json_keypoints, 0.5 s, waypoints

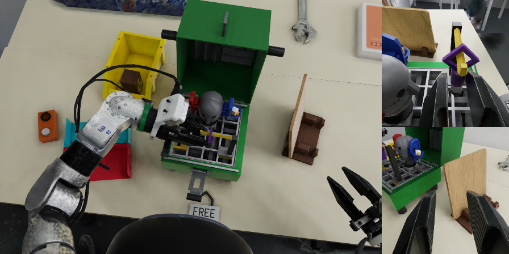R 232 -247 174, 81 56 -16, 57 -82 -1, 26. L 294 -12 146, -10 -96 -26, -99 9 4, 13. Camera 81 -3 683, 40 4 -92, 11 -99 0
{"right": {"points": [134.1, -313.7, 193.3, 218.6, -227.5, 174.2, 244.8, -265.7, 174.0]}, "left": {"points": [306.2, 103.3, 177.3, 277.5, -10.3, 146.3, 310.7, -13.4, 145.0]}}

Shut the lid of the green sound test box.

{"right": {"points": [134.1, -313.6, 193.4, 218.4, -227.3, 174.1, 244.9, -265.8, 173.9]}, "left": {"points": [304.9, 102.7, 176.5, 262.4, -9.7, 145.9, 324.4, -15.2, 143.6]}}
